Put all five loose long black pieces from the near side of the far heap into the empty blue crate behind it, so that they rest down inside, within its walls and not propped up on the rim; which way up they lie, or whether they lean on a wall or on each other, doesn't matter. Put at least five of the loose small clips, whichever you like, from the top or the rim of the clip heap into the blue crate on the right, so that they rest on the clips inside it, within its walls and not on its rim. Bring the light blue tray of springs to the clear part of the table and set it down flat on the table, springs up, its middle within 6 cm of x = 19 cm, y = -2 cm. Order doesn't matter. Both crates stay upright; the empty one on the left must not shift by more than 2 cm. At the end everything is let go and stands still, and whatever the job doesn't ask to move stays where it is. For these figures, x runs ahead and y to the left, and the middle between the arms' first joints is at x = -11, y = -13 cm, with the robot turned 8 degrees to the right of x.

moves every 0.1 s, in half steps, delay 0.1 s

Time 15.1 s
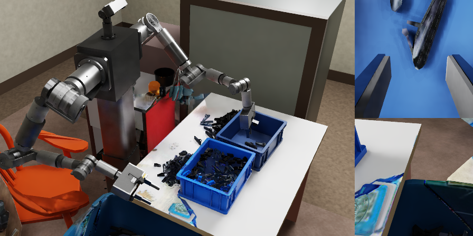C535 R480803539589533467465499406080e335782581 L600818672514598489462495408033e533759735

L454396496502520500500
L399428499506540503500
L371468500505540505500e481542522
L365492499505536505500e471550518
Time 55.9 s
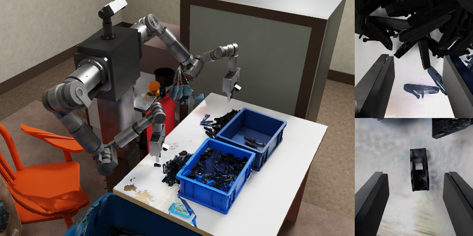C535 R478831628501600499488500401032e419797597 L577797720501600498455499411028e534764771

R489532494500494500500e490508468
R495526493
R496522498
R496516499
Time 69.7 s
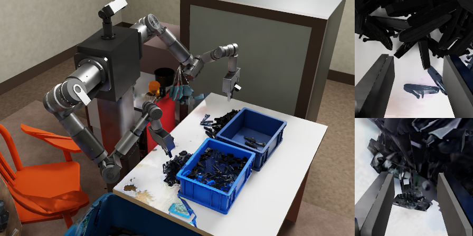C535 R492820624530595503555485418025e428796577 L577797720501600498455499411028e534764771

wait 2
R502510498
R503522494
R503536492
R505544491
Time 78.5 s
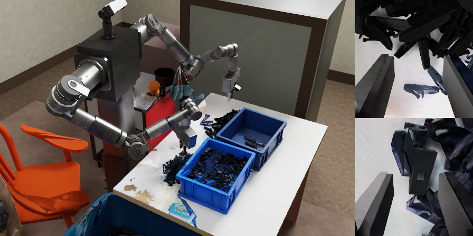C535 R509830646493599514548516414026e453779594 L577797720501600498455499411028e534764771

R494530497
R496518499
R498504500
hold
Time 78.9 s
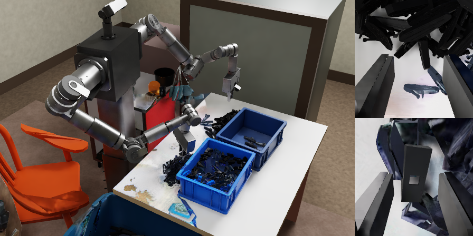C535 R508833646493599516547517413026e451781592 L577797720501600498455499411028e534764771

hold
R500502500
R500506502
R498506502
R498506500
R500506500e508496485
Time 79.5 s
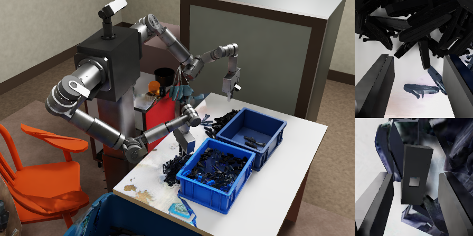C535 R508834646493598516547517413026e451781592 L577797720501600498455499411028e534764771

R500506502e510494483
R501506496
R501504496
R500504500
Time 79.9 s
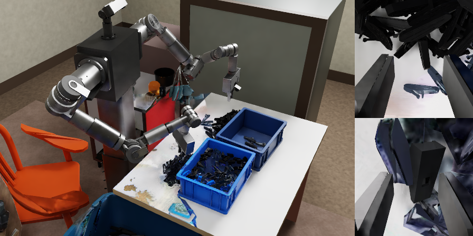C535 R507836646492598516547518413026e452781590 L577797720501600498455499411028e534764771

R500502500500500500474
R500502500498500500474
R500500500500500500494
hold
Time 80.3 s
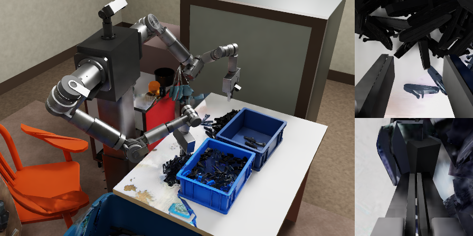C535 R508835647493598516547517414001e452780590 L577797720501600498455499411028e534764771

R500500498
R500498500
R498496500
hold
hold
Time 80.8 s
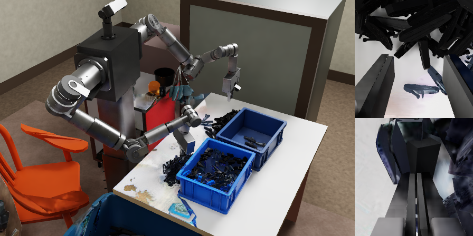C535 R508835646493598516547517414001e452780590 L577797720501600498455499411028e534764771

hold
hold
R500498500498500500526
R500494500498500500526
R502496500500500500510
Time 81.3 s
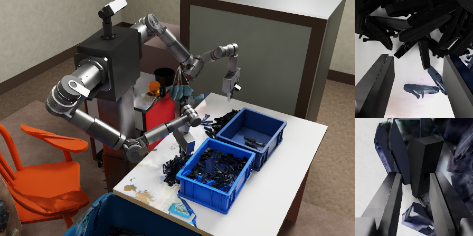C535 R508835646493599515547517413026e452780590 L577797720501600498455499411028e534764771

hold
hold
hold
hold
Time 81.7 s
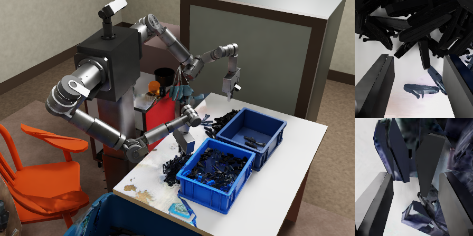C535 R508835646493599515547517413026e452780590 L577797720501600498455499411028e534764771

R500498498496496498492
R500498498493490495492
R502498496485482490500
R503496494479476487500
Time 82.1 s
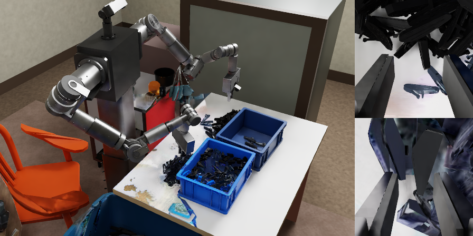C535 R507835645495599509553510416020e453780590 L577797720501600498455499411028e534764771

R502494496483480490500
R502496498491488493500e515490490
R502498498497494496500e512492487
R505500495
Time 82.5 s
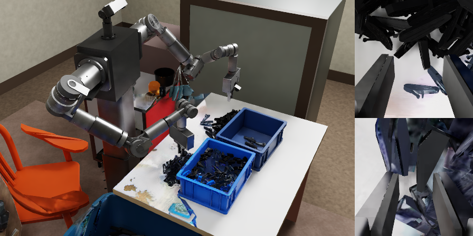C535 R507834645500600500563500422019e455778590 L577797720501600498455499411028e534764771

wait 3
R502500498
R502502496
R502504496
R502504498
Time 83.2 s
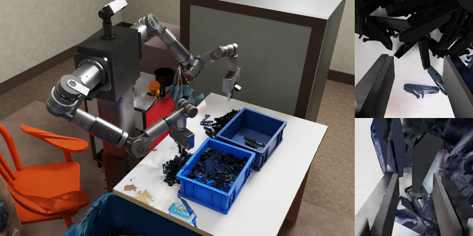C535 R508834645501600500563500422019e455778590 L577797720501600498455499411028e534764771

R502506500
R500506500
R500506500e507496493
R500506500e507494491
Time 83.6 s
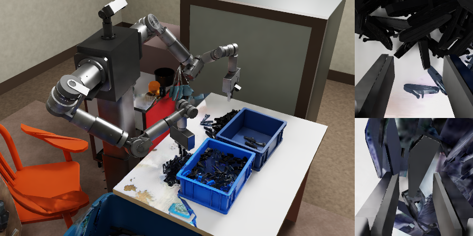C535 R508836645501600501563500422019e455778589 L577797720501600498455499411028e534764771

R503506494
R500506498
R500500500
R500500500
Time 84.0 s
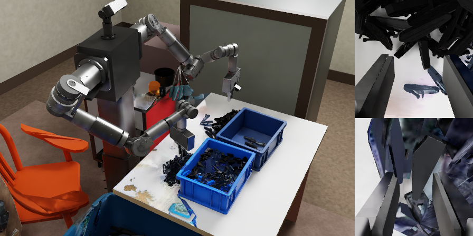C535 R508836645501600500563499422019e456778588 L577797720501600498455499411028e534764771

R500500500
R498498500
R498498500
hold
R498500500
R496502499
R498504500
R500506500
R498506502
R498506502
R500500500
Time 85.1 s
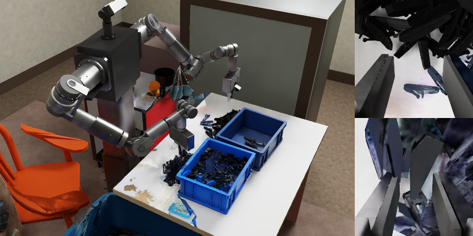C535 R508836645502600500562499422019e456778588 L577797720501600498455499411028e534764771

R500500500
R500500500
R498498498
R498498500
hold
R500500500500500500482
R500500500500500500482
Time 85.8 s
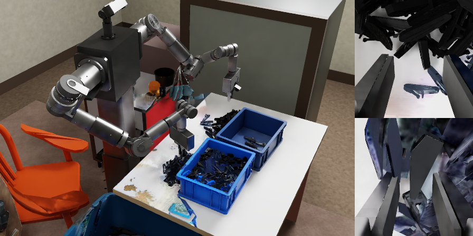C535 R508836645502600500562499422007e456778588 L577797720501600498455499411028e534764771

R500500498500500500494
R500500500500500500494
R500500500500500500494
hold
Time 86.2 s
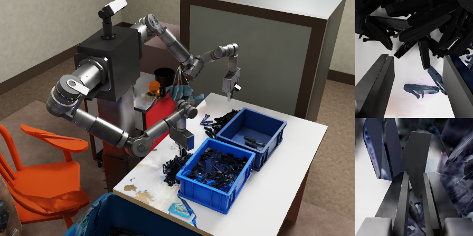C535 R508836645502600500562499422007e456778588 L577797720501600498455499411028e534764771

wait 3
R500486500
R498474502
R502452498
R507434495500500498494
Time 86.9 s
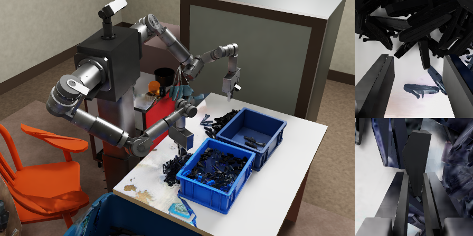C535 R506832644500600499563499422007e457776588 L577797720501600498455499411028e534764771

R516408484501500494494
R522390473501500492494
R533382462499500490494
R538378453499500490494
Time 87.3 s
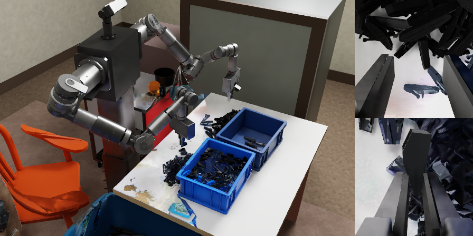C535 R510810639504600499563497422008e464770584 L577797720501600498455499411028e534764771

R553400432501500490494
R566424414500502488494
R572462394499502490494e511482443
R577492387499500490494e497496443
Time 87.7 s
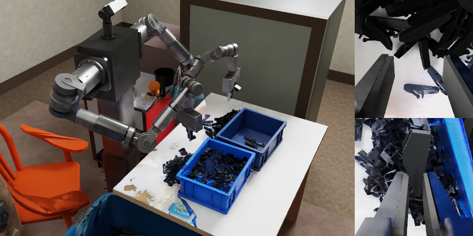C535 R523793622513599499564491423008e469762574 L577797720501600498455499411028e534764771

R573516388501504492494
R571530388501504494494
R569542390499502494494
R566550392499502494494e480516465
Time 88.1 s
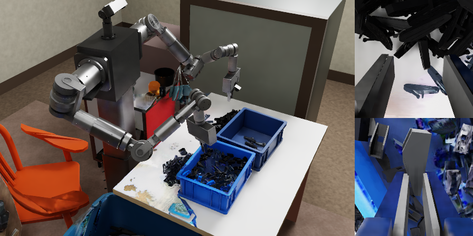C535 R539799600519598500562488423007e468762563 L577797720501600498455499411028e534764771

R562554397499504494494e480518479
R554556412502504496494
R537554432500502498494
R524552453500502498494
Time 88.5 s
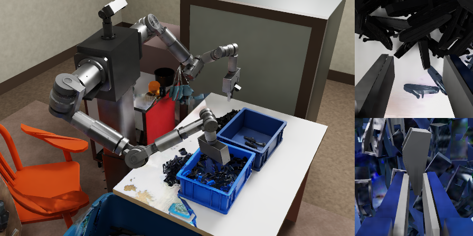C535 R551810580523597499560485422007e465764558 L577797720501600498455499411028e534764771

R511542477e487520510
R499534492e489520521
R498518504502500500516
R499504504500500500516
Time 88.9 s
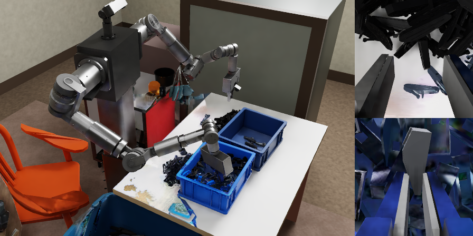C535 R553817577523597499560485422017e463767558 L577797720501600498455499411028e534764771

R500500500500500500506
hold
hold
hold
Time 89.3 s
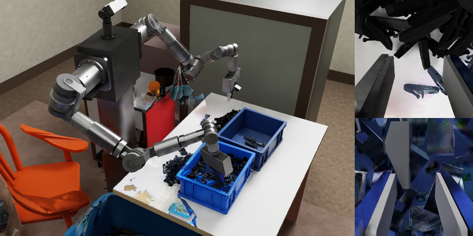C535 R553817577523597499560485422022e463767558 L577797720501600498455499411028e534764771

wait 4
R500486500
R500474500
R502446500500502502500
R502420500500504502500
R487416539501510504509e527474540
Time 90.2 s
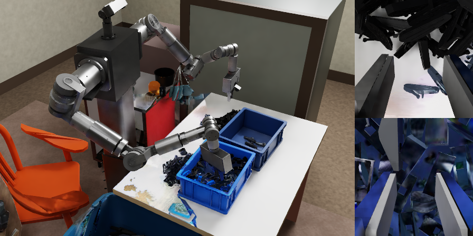C535 R551808577521598499560486421022e466764560 L577797720501600498455499411028e534764771

R470424577501516508509e526482568
R457454615503510506500
R450480625503506504500
R443494626503508506500
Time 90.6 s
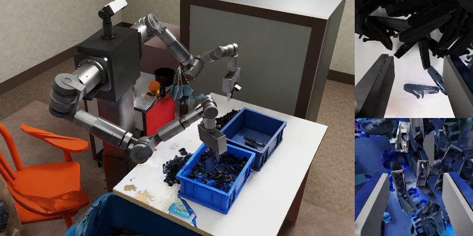C535 R543795597516599499551490415031e469761572 L577797720501600498455499411028e534764771

R443500626501508506500
R443500628501506506500
R441500628503506506500
R441504626503508506500
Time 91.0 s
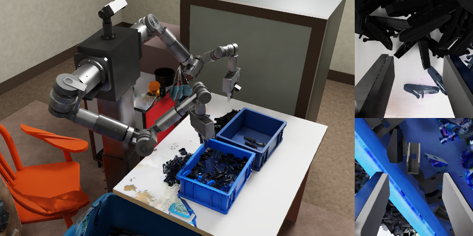C535 R531796622511599498545494411031e468763588 L577797720501600498455499411028e534764771

R441508628501506506500
R442524624501506506500
R444540622503508508500
R453570595501510508500
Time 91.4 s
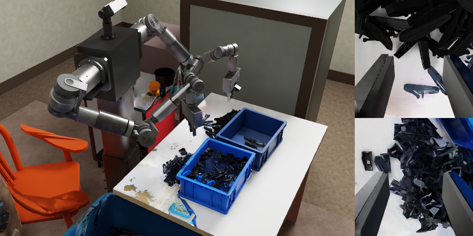C535 R517802650504600501538500408031e466763600 L577797720501600498455499411028e534764771

R468594564497510508500
R475592537497508506500
R487586506496504501500
R489560505
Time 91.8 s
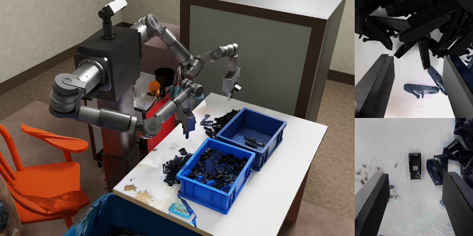C535 R513819660502600500533500406031e468762598 L577797720501600498455499411028e534764771

R490538499
R496516498
Re493506507
Re493506507
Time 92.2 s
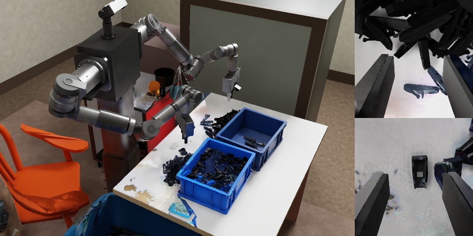C535 R512824659502600499532499405031e466765598 L577797720501600498455499411028e534764771

R498502504
hold
hold
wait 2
R496510498500498500492
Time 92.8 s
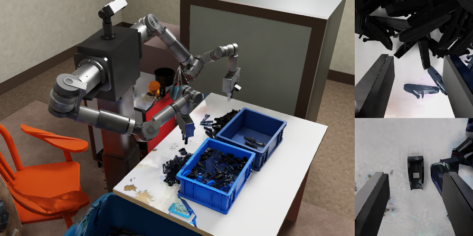C535 R512825659501600500532499405031e465766598 L577797720501600498455499411028e534764771

R492520497500496500492
R484536496500494500500
R481548493500494500500e467536504
R485544494e466534510
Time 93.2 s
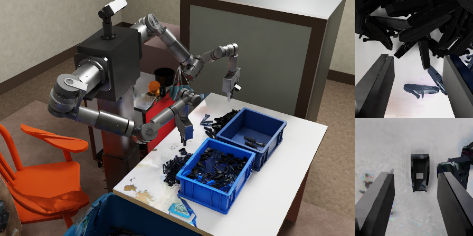C535 R510832658502600499536498407025e463769598 L577797720501600498455499411028e534764771

R484536500
R492526499
R494522497
R496514498
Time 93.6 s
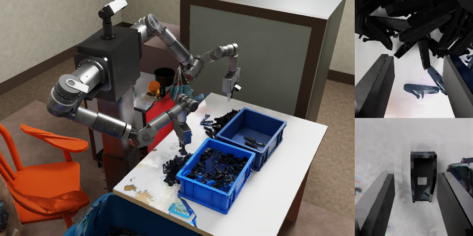C535 R508837659501600501536500407025e459773598 L577797720501600498455499411028e534764771

R498510498
R498506500498498500476e491506509
R500502500498498500476e493504509
R498500504502500500489
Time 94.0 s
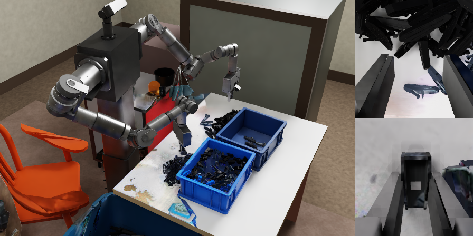C535 R508838658502600499537499407013e458774599 L577797720501600498455499411028e534764771

R498500500502500500489
R500502500500500500489
hold
hold
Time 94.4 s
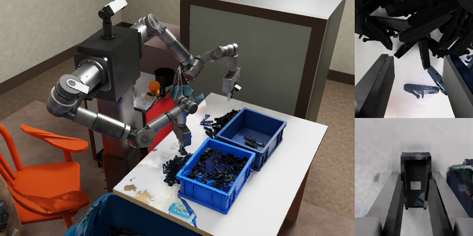C535 R508838658501600500537499407013e457774599 L577797720501600498455499411028e534764771

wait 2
R500486498
R500474498
R505448493
R510424487
R517398476501500496490
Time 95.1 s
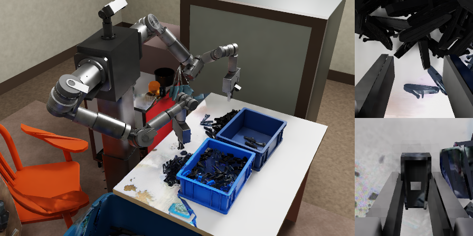C535 R507829657500600499537499407013e460771597 L577797720501600498455499411028e534764771

R520380468501500494490
R530380453501500492490
R538386438501498492490
R549414414501498492490e526474453
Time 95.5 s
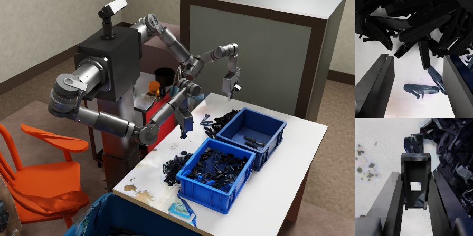C535 R512804647503600500538498408013e467765591 L577797720501600498455499411028e534764771

R560438395501500492490e518482442
R559466387501502494490
R560488377
R561496373501502496490
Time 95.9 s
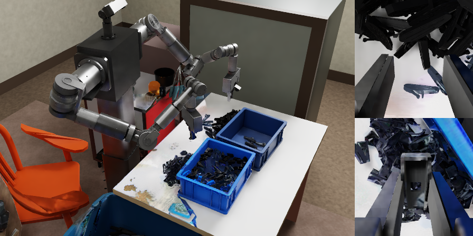C535 R524796625508600500540497408013e471761578 L577797720501600498455499411028e534764771

R563498373
R561510373501502496490e491502442
R558518376499502494490e486510454
R537554414501502496490
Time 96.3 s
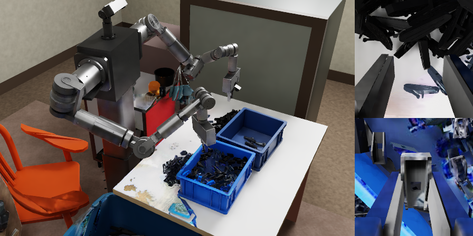C535 R538797599513599500540495409013e470760565 L577797720501600498455499411028e534764771

R523584445501502496490
R508582473
R497570490500500500490e470542514
R496550498e475534521
